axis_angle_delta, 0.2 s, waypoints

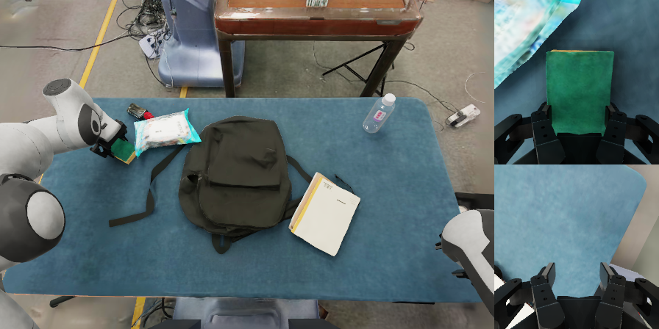R 261 -510 174, 0 0 -100, -93 -36 0, 55. L 659 446 16, 0 0 -100, -87 49 0, 54. Camera 215 -40 855, 40 2 -91, 0 -100 -2

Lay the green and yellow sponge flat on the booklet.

right position: 0.0 0.0 0.0
left position: -0.2 0.0 -0.1; rotation: 0.00 1.00 0.05 0.4; gripper: 1.4
